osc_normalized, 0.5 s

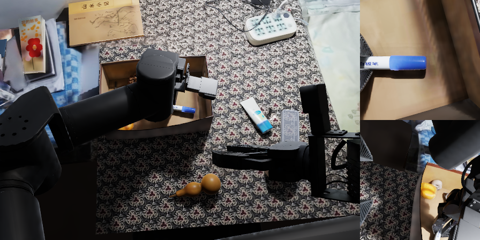R 265 -28 273, 26 71 -66, 30 -71 -64, 48. L 471 81 26, 0 0 -100, -97 25 0, 15. Camera 156 72 842, 31 -2 -95, -7 -100 0

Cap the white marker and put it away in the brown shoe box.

[0.000, 0.000, 0.000, 0.000, 0.000, 0.000, 0.09, -0.006, 0.000, 0.113, -0.001, 0.006, 0.000, 0.37]
